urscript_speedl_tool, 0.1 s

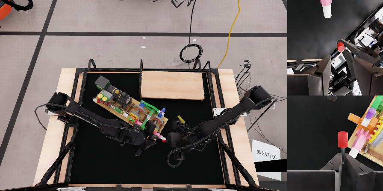R 118 913 153, -64 77 5, 2 -5 100, 3. L 51 873 154, 80 60 1, 44 -60 67, 26. Camera 1043, -1 91 41, 100 1 0

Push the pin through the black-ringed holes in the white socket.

speedl(in_tool([0.000, 0.000, 0.000, 0.00, 0.00, 0.00]), a=5) # right
rq_move(255) # right
speedl(in_tool([-0.003, 0.008, 0.049, 0.00, 0.00, 0.00]), a=5) # left
rq_move(175) # left
